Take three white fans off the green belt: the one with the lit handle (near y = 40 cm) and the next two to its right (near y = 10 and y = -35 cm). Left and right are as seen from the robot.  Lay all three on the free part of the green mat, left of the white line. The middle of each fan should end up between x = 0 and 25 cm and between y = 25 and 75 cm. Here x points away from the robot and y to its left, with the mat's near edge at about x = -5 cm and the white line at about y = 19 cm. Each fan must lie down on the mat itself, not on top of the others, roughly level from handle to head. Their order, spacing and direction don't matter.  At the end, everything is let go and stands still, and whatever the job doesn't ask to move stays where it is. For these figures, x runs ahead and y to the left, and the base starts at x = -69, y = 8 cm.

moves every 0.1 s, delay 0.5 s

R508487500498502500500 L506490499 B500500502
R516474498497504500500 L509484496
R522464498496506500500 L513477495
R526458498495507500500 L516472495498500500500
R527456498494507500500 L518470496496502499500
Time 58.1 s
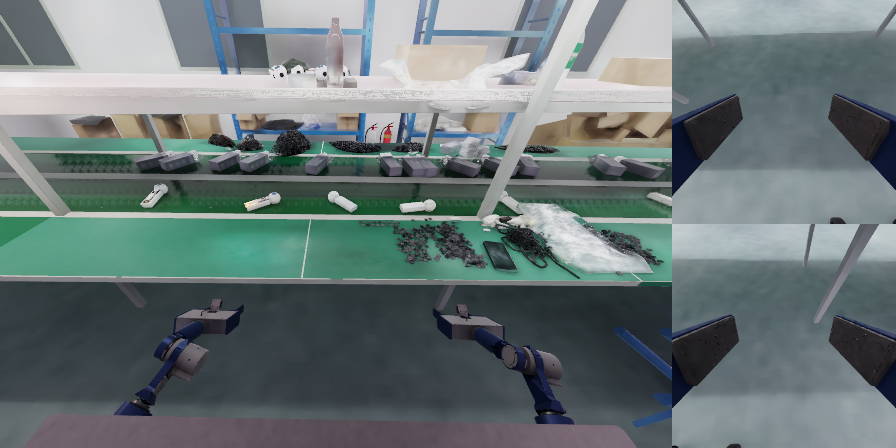C538 R600691367502566575600501496086e599642237 L403693371500567574600503498086e396642242 E500537

R528455498494507500500 L518468497496503499500
R527457499495509501500 L518468497495505500500
R526458501496510501500 L519468498494505500500
R518471502497512500500 L517469500494505499500
R512483503498514500500 L515472500494506499500
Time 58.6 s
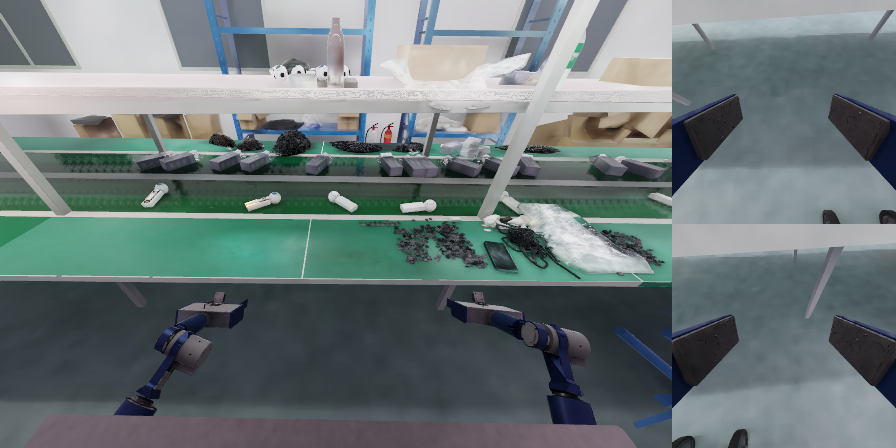C538 R610675366509572568599501487086e600641244 L410680370501568573600503496086e399642244 E500537

R506491501499510500500 L511480500496504500500
R506492502499512500500 L510484502497507500500
R507491503499516500500 L512484504496511500500
R506491504499517500500 L511486507496513500500
R506492503499517501500 L508489508497513500500
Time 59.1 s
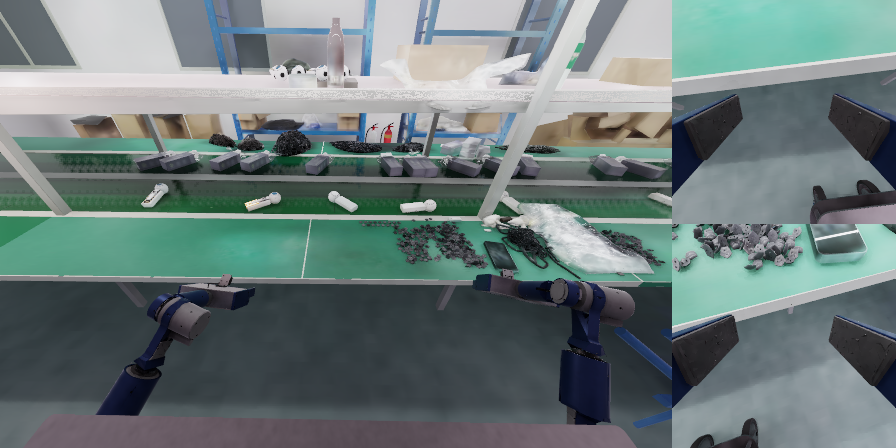C538 R623655366521578559594500466086e602637262 L421662369509575566599501486086e400641257 E500537

R506493503499517501500 L507492507498513500500
R506494503499517500500 L507493507498513501500
R505494504499517500500 L505495507498512501500
R505494504500517500500 L505495508498513500500
R505494503500517500500 L504496508498513500500
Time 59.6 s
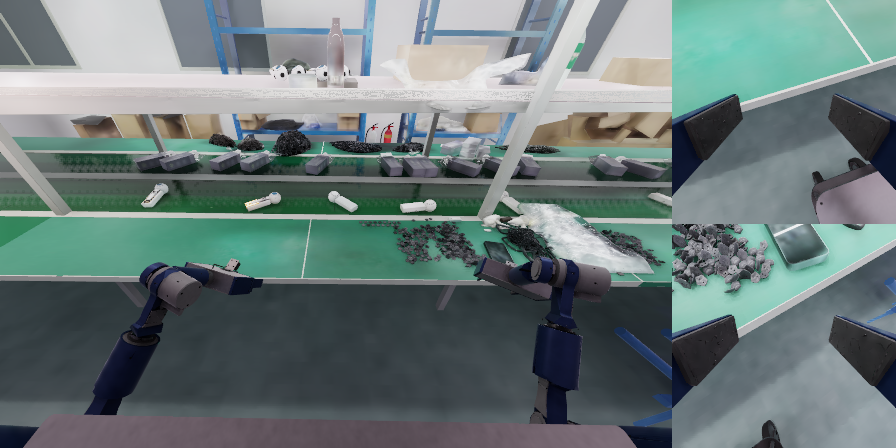C538 R627650367535579550581500441086e594633273 L430651371522578559594500466086e397636272 E500537

R504495504499517501500 L505496508498513500500
R505495504499517501500 L505496508498513500500
R504495503500517500500 L505496508498512500500
R504496503500516500500 L504496507499511500500
R503497503500513500500 L503497506499509501500
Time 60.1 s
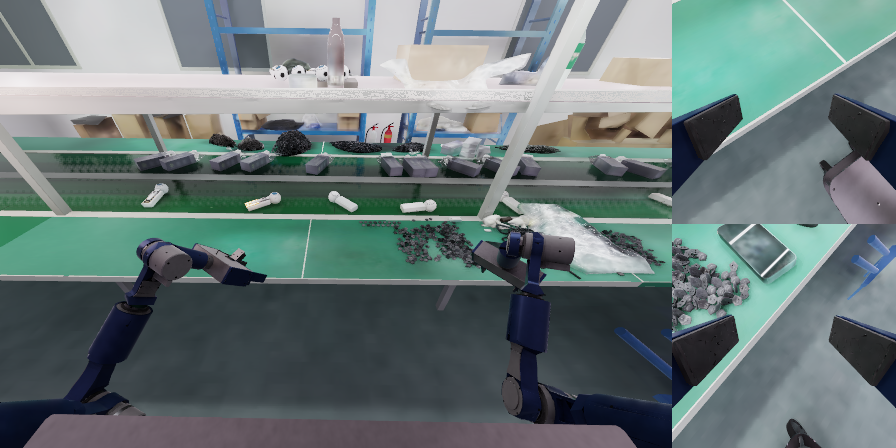C538 R630647369548581534557501418086e585626285 L434648375534580550582501442086e391629282 E500537

R503497503500510500500 L502498504498507501500
R502499501500505500500 L500499502499504500500
R502500501500504500500 L500500502499503499500
R502500501500506500500 L501501502499504500500
R502499501500507500500 L501499502499505500500
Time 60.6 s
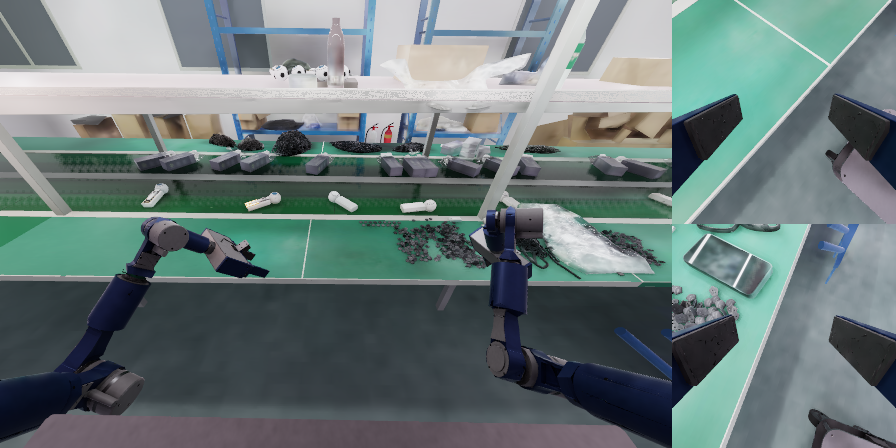C538 R632644371555581517529501404086e580616295 L437645380544581539565501424086e387621292 E500537

R502499501500507500500 L501499502499505500500
R502499501499506500500 L501500503499504500500
R501500501500503500500
hold
L499501499
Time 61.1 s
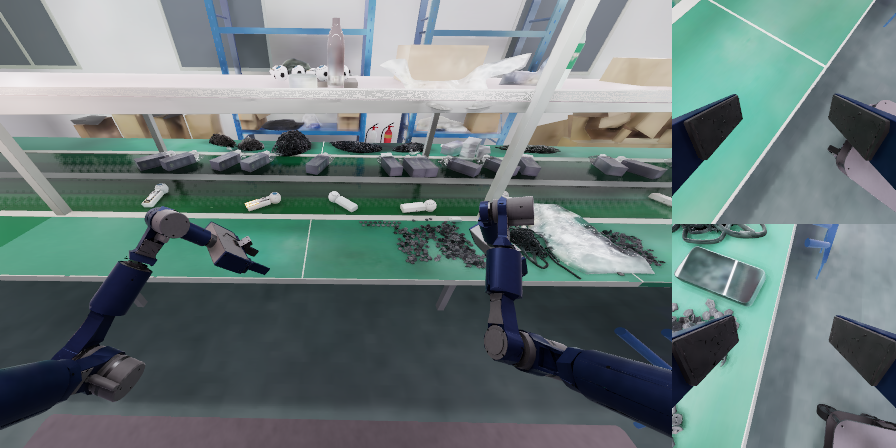C538 R633643372557582510516501401086e580610300 L438644382547581534557501418086e386616296 E500537

L499502499
L499502499
hold
hold
hold
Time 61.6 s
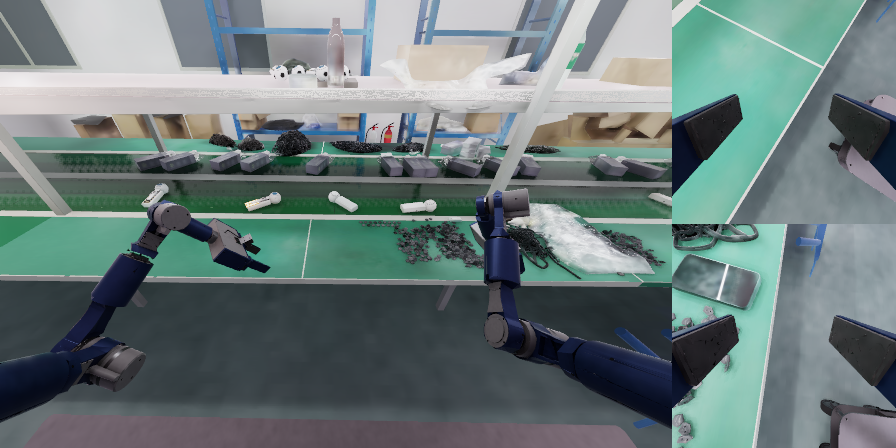C538 R633643372557582506510500400086e580606303 L439643383549582531553501415086e386614298 E500537

B505501500
B510502500
B514504500
B517505500
B518506500
B518506500
B518506500
B518506500
B518506500
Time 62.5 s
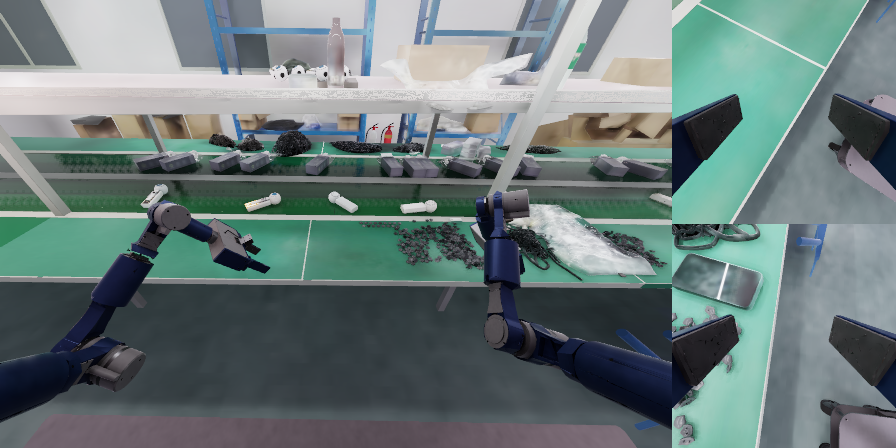C538 R633643373557582506510500400086e579607303 L439643383549582531553501415086e386614299 E500537

B519506500
B519505500
B519505500
B518505500
B518506500
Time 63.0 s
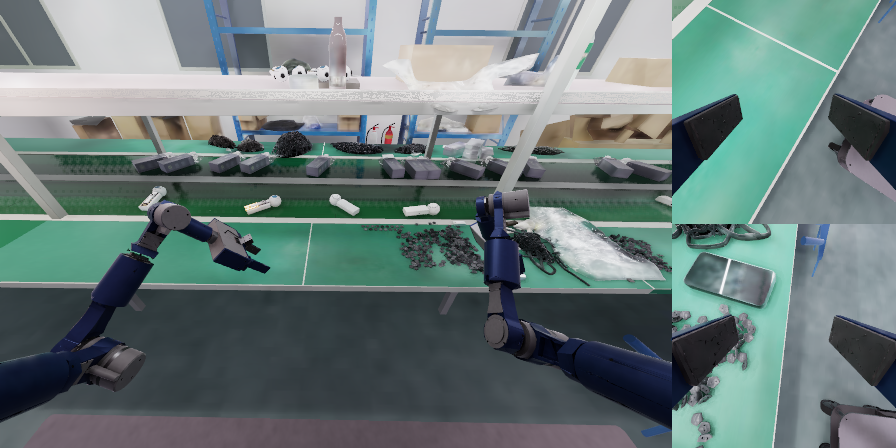C537 R631636369557582505508500400086e577599300 L437636382549582530552501414086e383606298 E500537

B518506500
B518506500
B518506500
B518506500
B518506500
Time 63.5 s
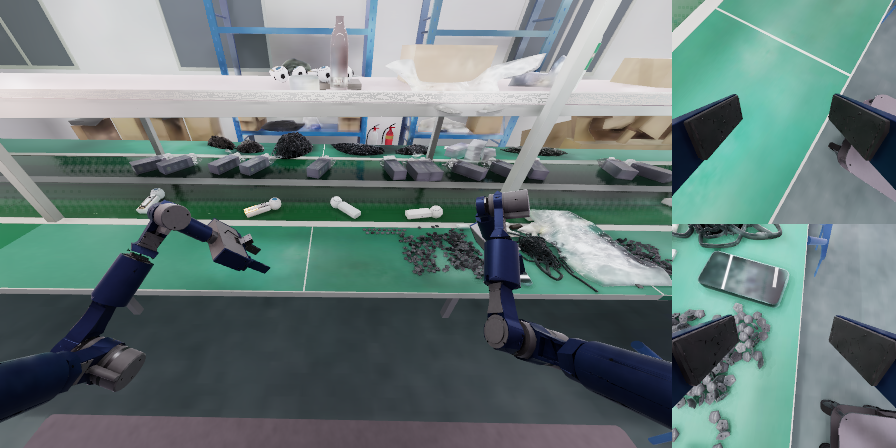C538 R634640369557582505509500400086e581604300 L440640381549582531553501415086e387611297 E500537

B518506500
B518506500
B518506500
B518506500
B518506500
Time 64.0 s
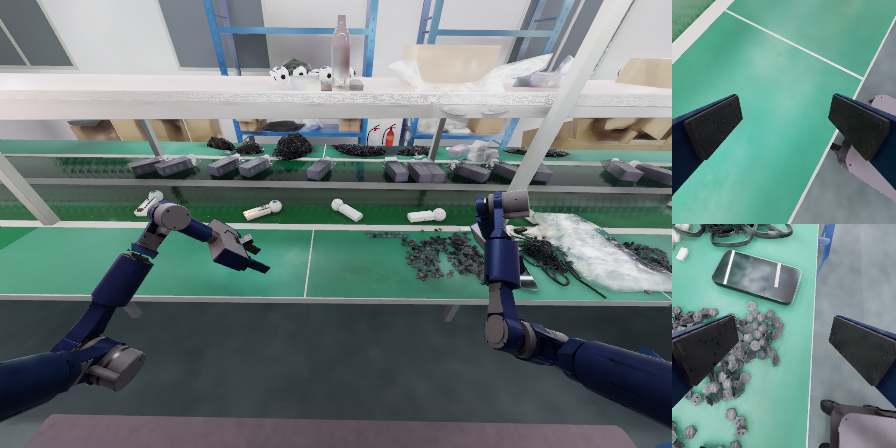C537 R633640374557582505509500400086e579603305 L439640386549582531552501415086e386611302 E500537

B518506500
B518506500
B518506500
B518506500
B519506500
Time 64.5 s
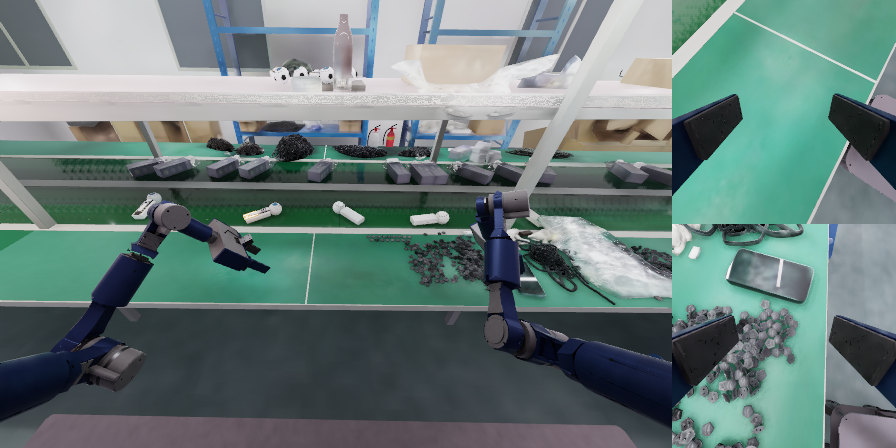C538 R636639370557582506510500400086e583602300 L441639380549582531553501415086e389609295 E500537

B519506500
B519506500
B518506500
B518505500
B518505500
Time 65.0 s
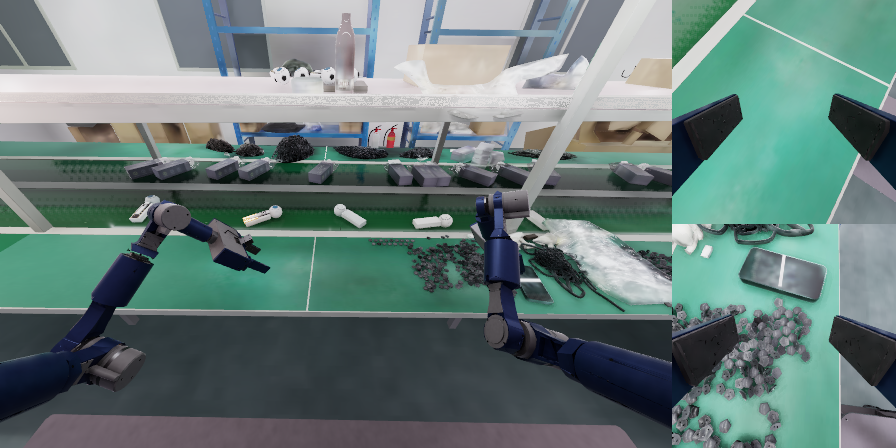C536 R637637374557582506509500400086e584600304 L443637385549582531553501415086e390607300 E500537

B518505500
B518506500
B518506500
B518506500
B518506500
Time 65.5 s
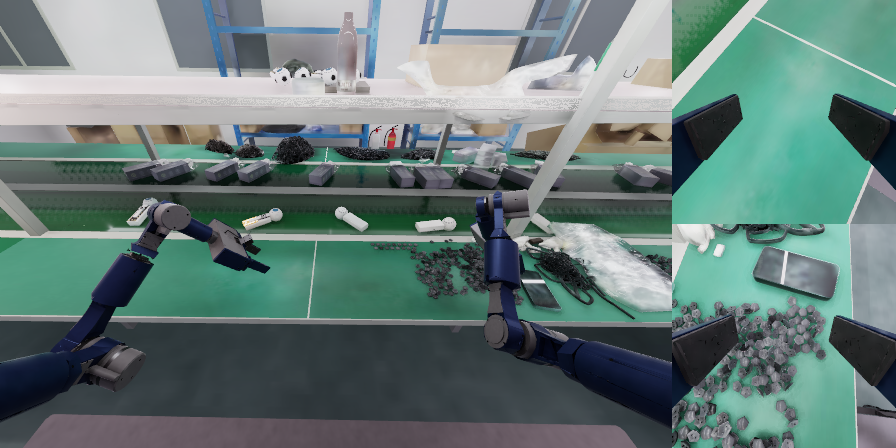C538 R633637372557582506510500401086e581601302 L439637382548582531554501416086e387608296 E500537

B518506500
B518506500
B518506500
B518506500
B518506500
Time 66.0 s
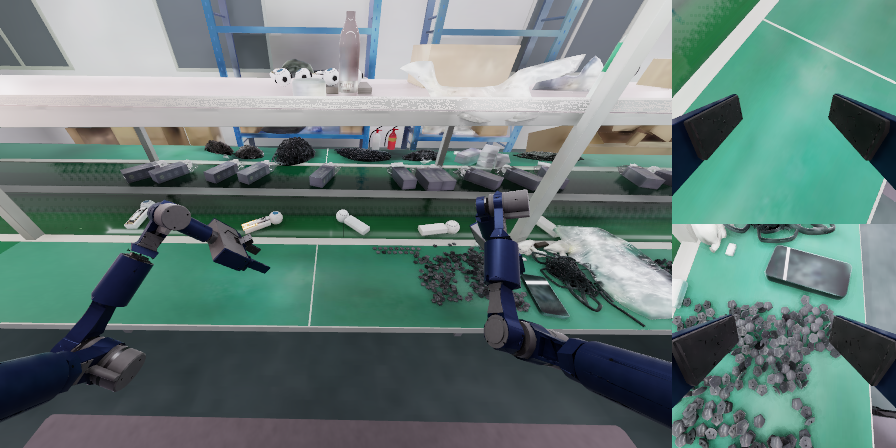C538 R633641371557582506510500401086e580604301 L439641381548582531554501416086e387611295 E500537

B519506500
B519506500
B519506500
B518506500
B518506500
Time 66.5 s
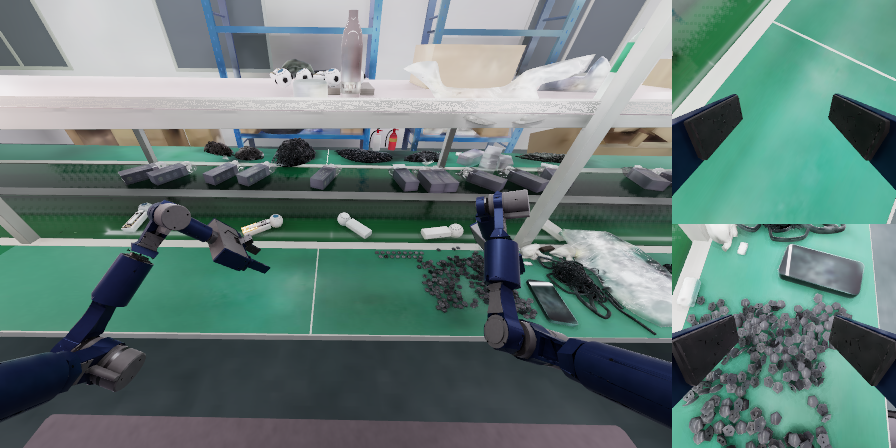C537 R637641372557582506510500400086e584604303 L443641383549582531553501415086e390611298 E500537

B518506500
B518506500
B518506500
B518506500
B518506500
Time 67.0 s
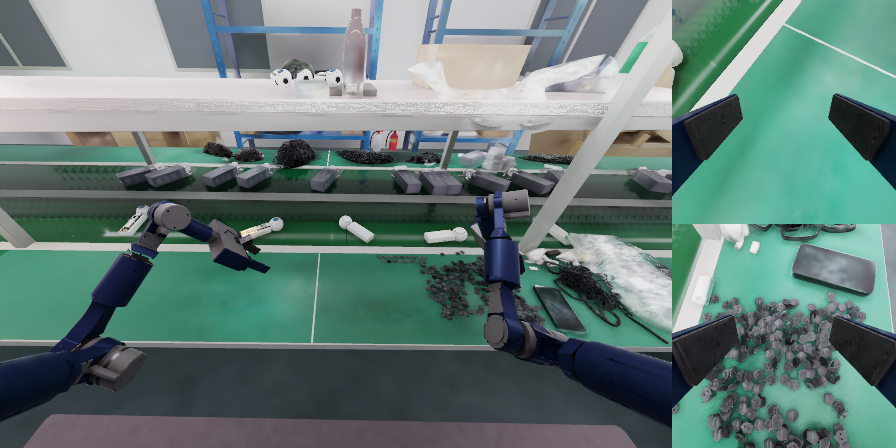C538 R638638375557582506510500401086e585602305 L444638385548582531553501415086e391609300 E500537

B518505500
B518505500
B518506500
B518506500
B518506500
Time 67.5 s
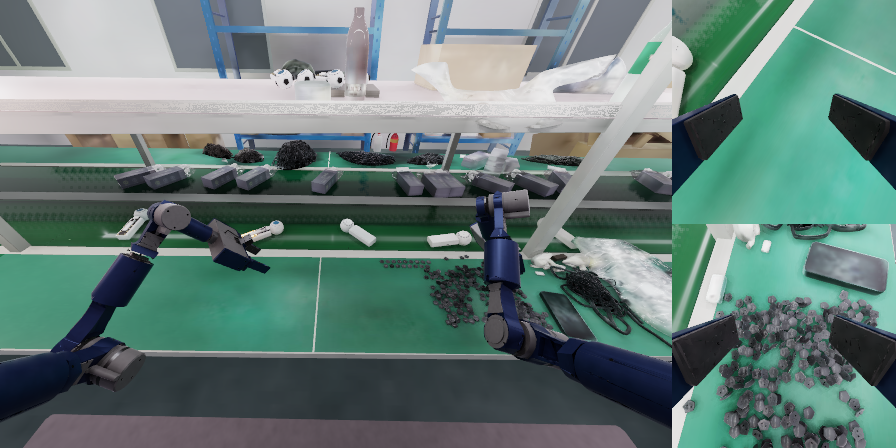C537 R636638373557582506510500400086e582601304 L441638384549582531553501415086e389608299 E500537

B518506500
B518506500
B518506500
B519506500
B519506500
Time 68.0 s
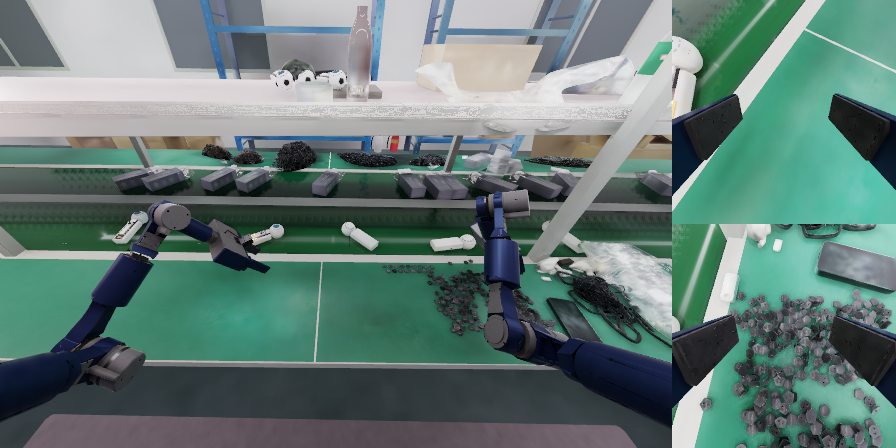C538 R638640376557582506509500400086e584603307 L444640387549582531553501415086e391611302 E500537

B519506500
B518506500
B518506500
B518506500
B518506500
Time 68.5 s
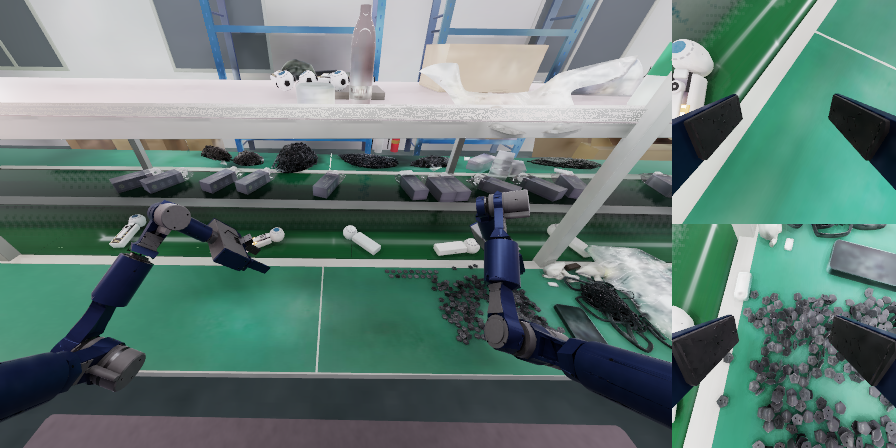C537 R634636375557582506511500401086e581600304 L439636383548582532554501416086e388607297 E500537

B518505500
B518505500
B518505500
B518506500
B518506500
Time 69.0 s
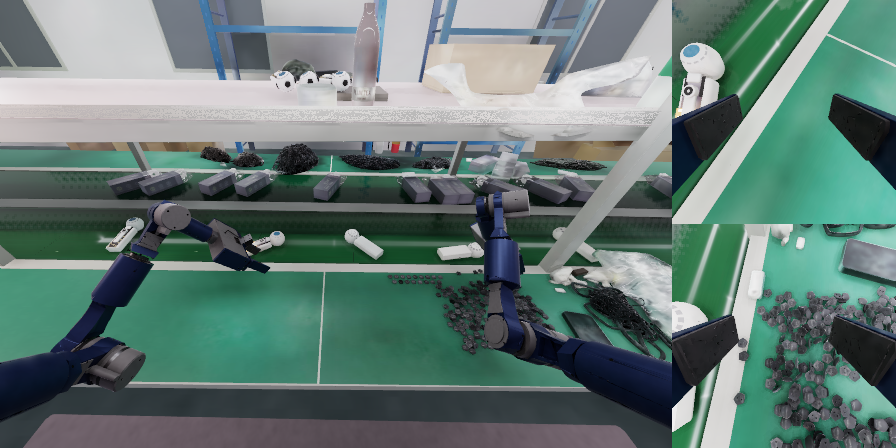C537 R634644369557582506510500401086e581607299 L439644378548582532554501416086e387614293 E500537

B518506500
B518506500
B518506500
B518506500
B519506500
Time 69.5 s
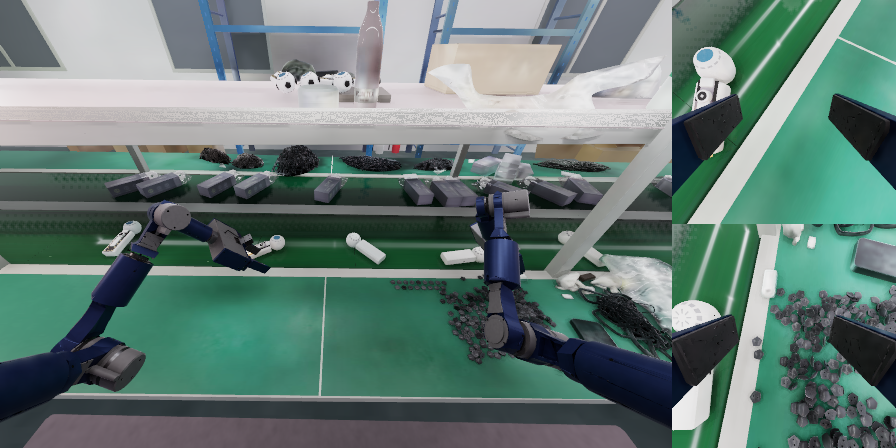C538 R634642367557582506510500400086e581605297 L440642377549582531553501415086e388612293 E500537

B519506500
B519506500
B518506500
B518506500
B518506500
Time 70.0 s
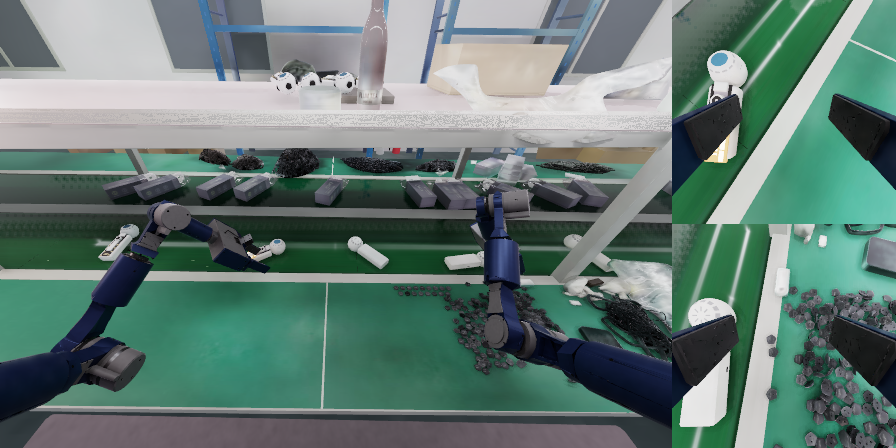C537 R633636375557582506511500401086e580599305 L439636384548582532554501416086e387606299 E500537

B518506500
B518506500
B518506500
B518506500
B518506500
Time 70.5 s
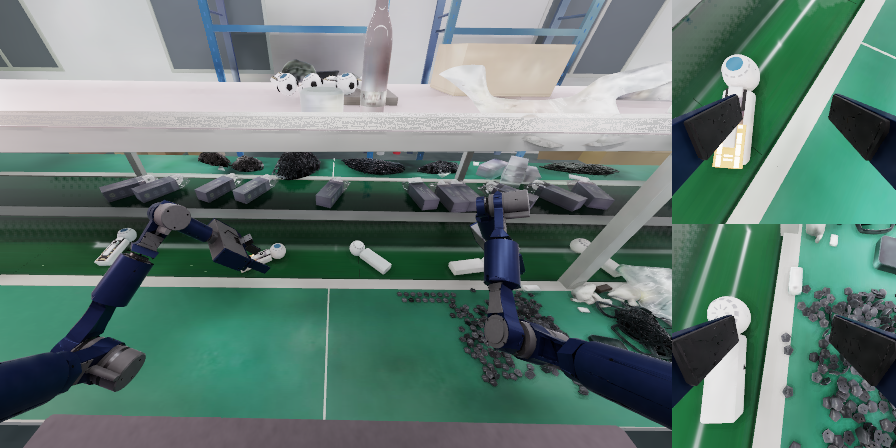C537 R634639370557582505509500400086e580603301 L439639381549582531553501415086e386610297 E500537

B518506500
B518506500
B518505500
B518505500
B518505500
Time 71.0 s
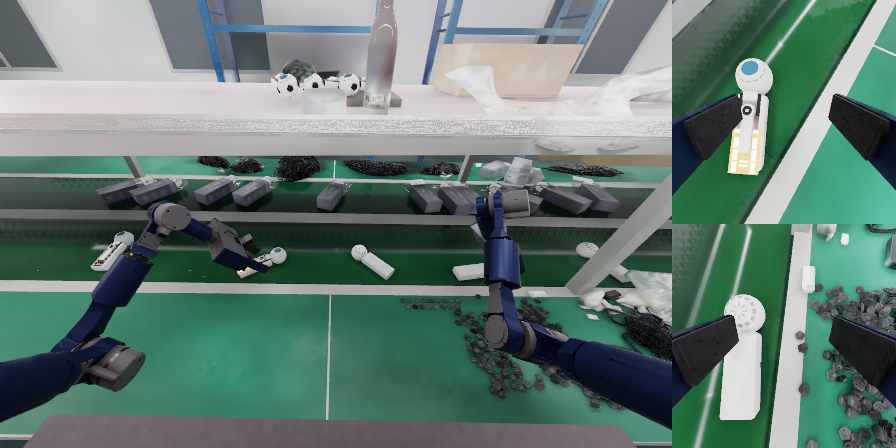C537 R636640371557582506511500401086e583603301 L441640380548582532554501416086e389610295 E500537

B518506500
B518506500
B519506500
B514505500
B509504500
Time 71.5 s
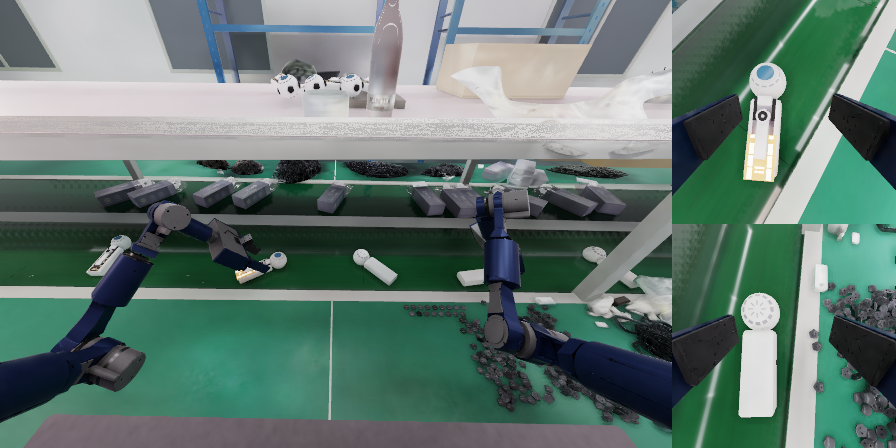C537 R635638375557582506510500400086e582602305 L441638385549582531553501415086e388609301 E500537

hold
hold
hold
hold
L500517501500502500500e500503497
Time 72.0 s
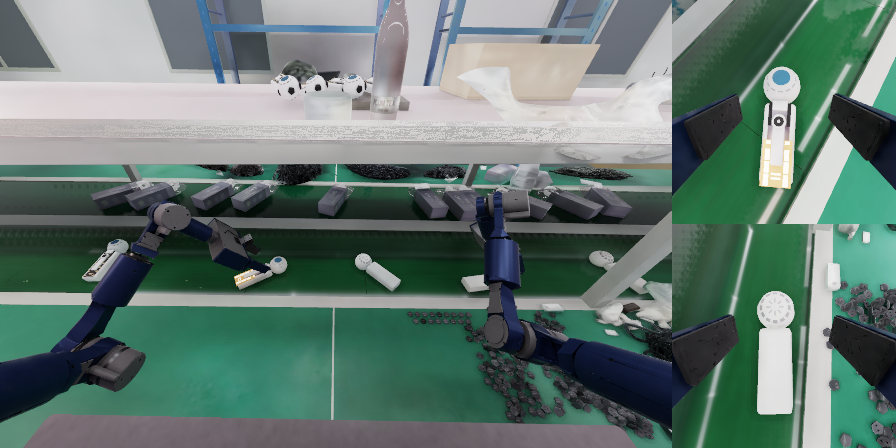C538 R637637366557582506510500400086e584600296 L443637376549582531553501415086e390608291 E500537

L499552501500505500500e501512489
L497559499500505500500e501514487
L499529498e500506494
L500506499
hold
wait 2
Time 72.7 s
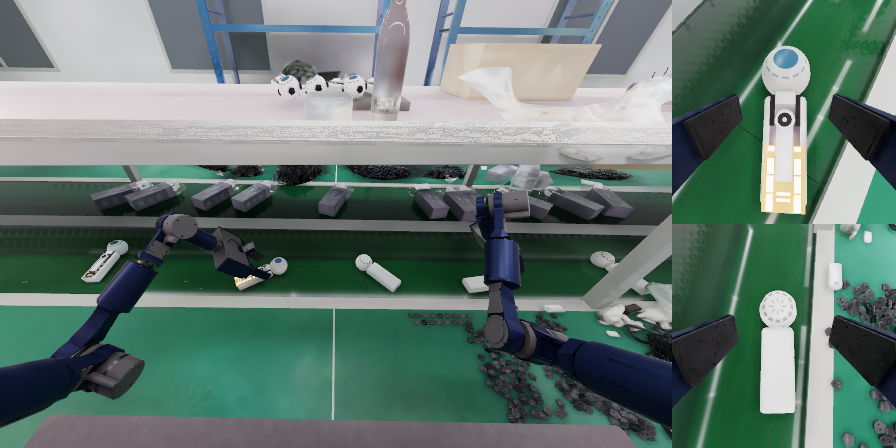C538 R637637366557582506510500400086e584600296 L442650377550582529549501413086e390610289 E500537

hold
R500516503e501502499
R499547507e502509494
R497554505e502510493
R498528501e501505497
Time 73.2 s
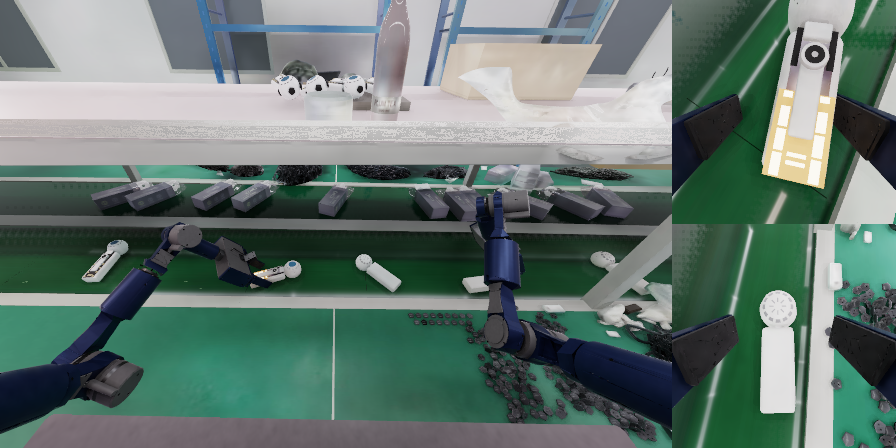C538 R637637366557582506510500400086e584601296 L442655376550582528548500412086e390612287 E500537

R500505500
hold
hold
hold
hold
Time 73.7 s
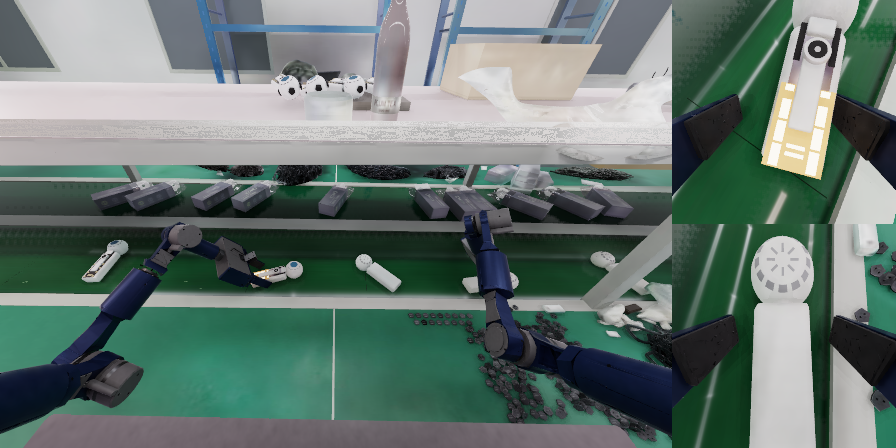C538 R636653367557582506510500400086e584604294 L442655376550582528548500412086e390612287 E500537

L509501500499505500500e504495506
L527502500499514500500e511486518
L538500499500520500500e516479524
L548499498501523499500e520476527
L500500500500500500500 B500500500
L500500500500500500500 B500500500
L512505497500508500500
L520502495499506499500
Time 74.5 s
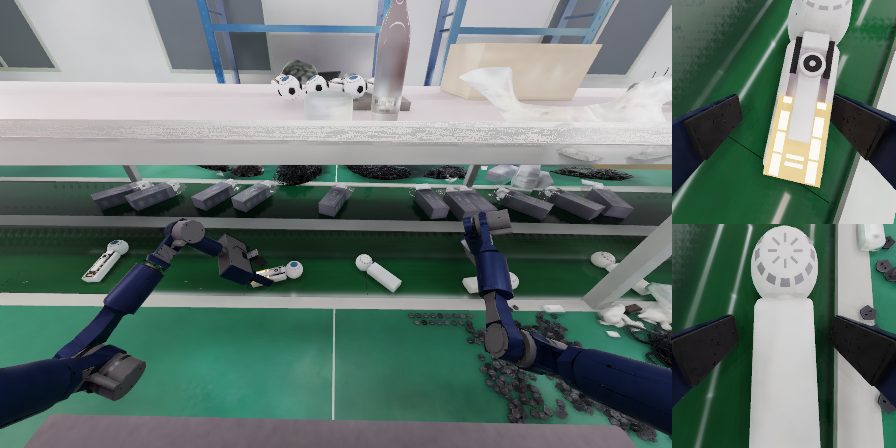C538 R636654368557582506510500400086e584604294 L445654377551582525542501409086e391610290 E500537

L518507493498508498500
L503501498e503499502
hold
hold
hold
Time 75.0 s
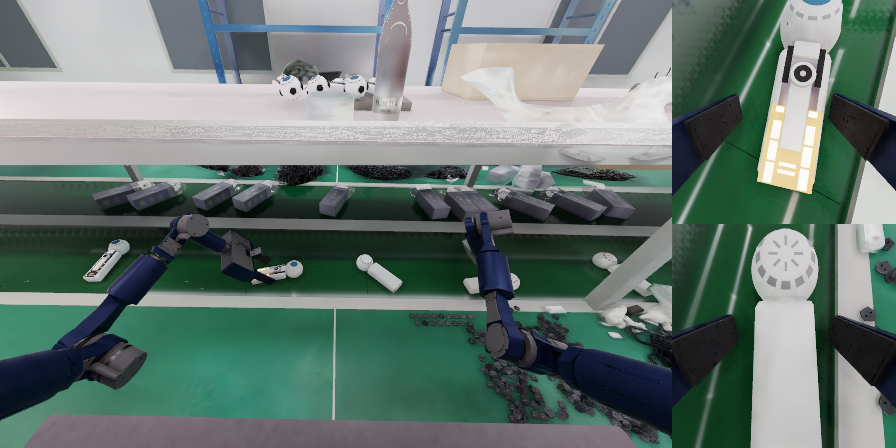C538 R637654367557582505509500400086e584604294 L447654378552583522535503406086e391606293 E500537

hold
L504497500500502500500
L508494501500504500500
L509496501499504499500
L508498501499504499500
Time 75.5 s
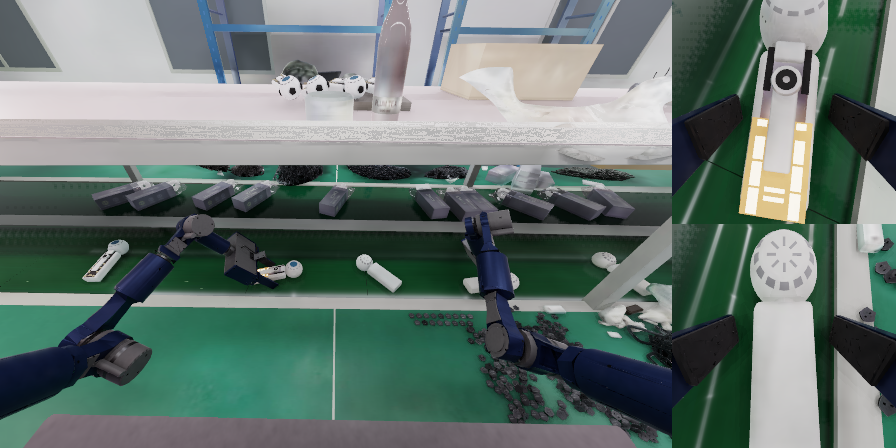C538 R637654367557582505509500400086e584604294 L450656376554582518530501405086e393605294 E500537

L506500500500503500500
L506500500500502500500
L505500500500502500500
L505499501500503499500
L505500501500503499500
L504499500
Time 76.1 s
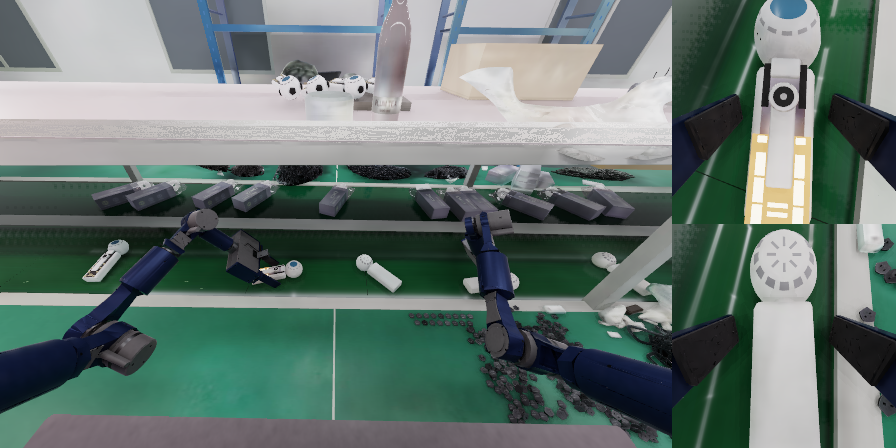C538 R637654367557582505509500400086e584604294 L452655376555582514524500403086e395602297 E500537

hold
hold
hold
hold
R500500500500500500460 L500500500500500500460
